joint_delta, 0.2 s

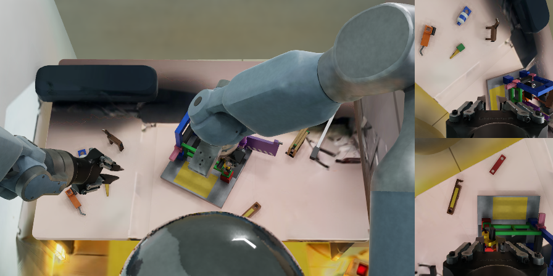R joints 53 81 -115 97 26 -15 -37, 454 -80 146, 14 -8 -99, 57 82 2, 20. L joints -65 -71 149 -109 150 13 15, 443 149 172, 26 -45 -85, 64 -58 50, 20. Camera 5 8 1215, 43 -5 -90, -11 -99 0

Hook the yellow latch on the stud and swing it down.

R491509509491498491487480 L495496501509499510484501
